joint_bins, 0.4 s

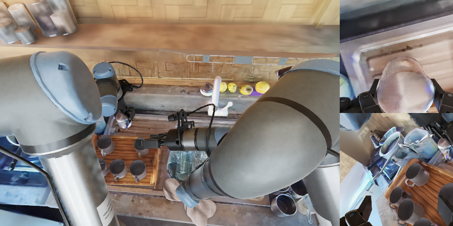R joints -41 -131 -126 51 121 33, 401 168 212, 12 92 -37, 62 -36 -69, 87. L joints -75 -122 -110 -39 90 28, 580 321 68, -1 0 -100, -23 -97 1, 67. Camera 70 1 870, 57 10 -82, 11 -99 -5

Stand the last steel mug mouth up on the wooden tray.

130 127 131 130 125 123 255 129 139 126 119 128 129 106
